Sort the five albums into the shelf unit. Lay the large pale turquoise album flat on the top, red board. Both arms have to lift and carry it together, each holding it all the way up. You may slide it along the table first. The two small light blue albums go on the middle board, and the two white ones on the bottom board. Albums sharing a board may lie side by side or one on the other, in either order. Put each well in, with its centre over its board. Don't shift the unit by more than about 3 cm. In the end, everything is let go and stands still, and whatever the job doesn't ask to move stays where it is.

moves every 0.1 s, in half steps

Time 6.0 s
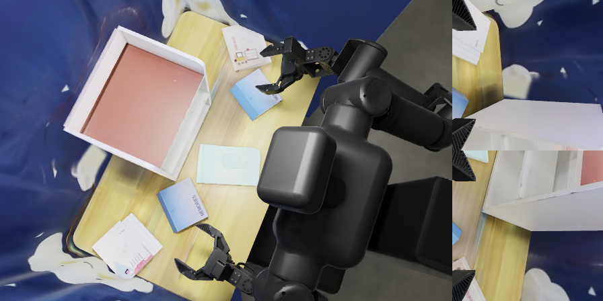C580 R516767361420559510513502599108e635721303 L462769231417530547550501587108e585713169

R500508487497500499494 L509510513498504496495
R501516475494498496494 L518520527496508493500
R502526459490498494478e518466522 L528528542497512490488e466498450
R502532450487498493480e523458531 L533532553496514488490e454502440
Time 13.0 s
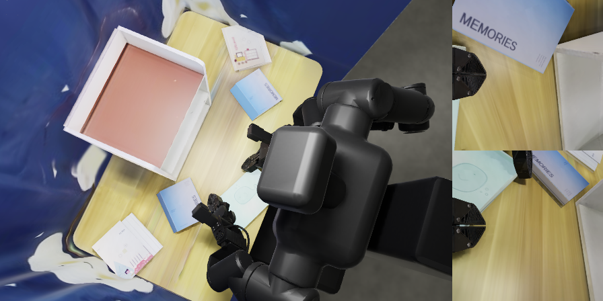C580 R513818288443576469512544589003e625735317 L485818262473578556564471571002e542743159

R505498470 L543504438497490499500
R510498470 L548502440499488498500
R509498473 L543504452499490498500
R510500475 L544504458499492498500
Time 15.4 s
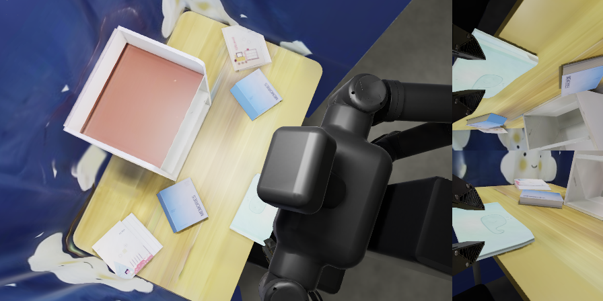C580 R552807273417545468538588527045e643699306 L531804225458545579499413549044e567696144

R523504497473522505507 L521510487527486478508
R524504499473522505510 L521512487527486478511
R521506498477522503507e497516508 L519510488523488479508
R514504497485514501505e498512514 L512508492513492487505
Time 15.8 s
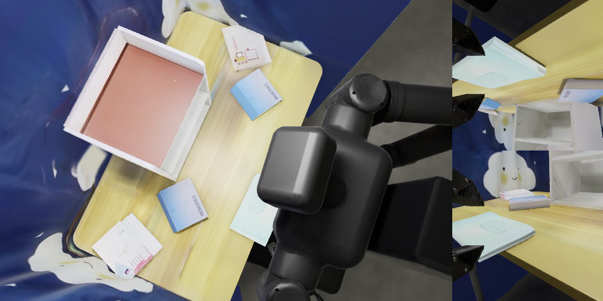C580 R557807273411538474538592505055e642701305 L535806222456538582481408533055e566700144

R511502495487508502508 L509504495512494489508
R509500500488510504507 L509502495515494490507
R511504499487510502505 L510506493512494489505
R509504500487510502500 L508506494511494490500
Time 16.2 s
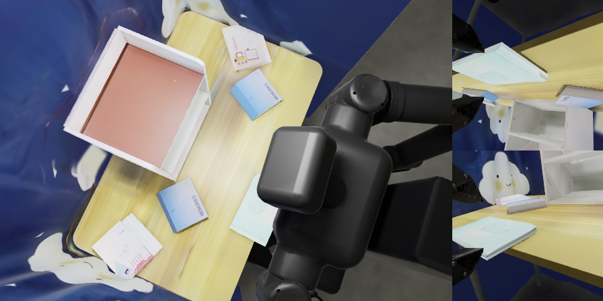C580 R559807272409534477536593494062e642703305 L537807221455534583472407523062e566702145

R504502500492506502500e498512514 L505502497508496494500
R504502500494506501500e498512514 L505502497508496494500
R506500499490508503500 L507502496510494493500
R506502499492508502500 L507502496508496494500
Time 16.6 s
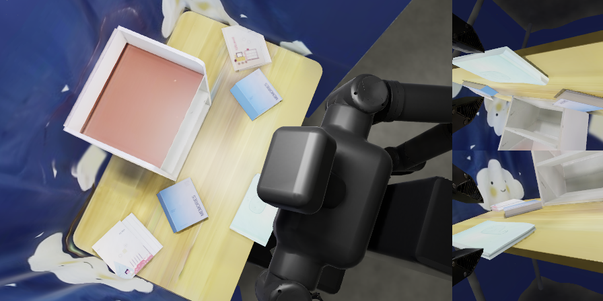C580 R560807272407532480535593487062e642704306 L538807220454531583466407516062e566704145

R502504499
hold
hold
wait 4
R500508500503500505500 L500508500503500505500
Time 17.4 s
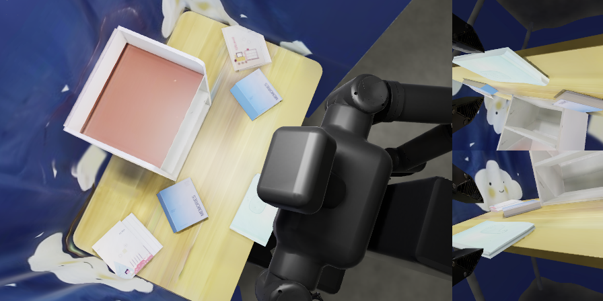C580 R560808272407531481534593486062e641706305 L539807220454530583466407515062e566706146

R500514500504500512500 L498516501505500511500
R500532500511502521500 L496532504509502522500
R499544498515504530500 L494544505514504531500
R498554496516504532500e445608472 L492552506514504533500
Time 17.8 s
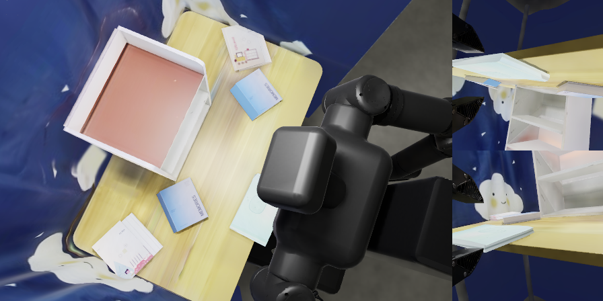C580 R561813272402515485516598492062e636718300 L539813221452515586483402507062e567718152

R495554498516504532500e430616477 L490554507513504534500
R479544495513502525500 L485544519509502527500
R462534492508502516500 L479534529507502519500
R447516493505500509489 L475516539505502509490
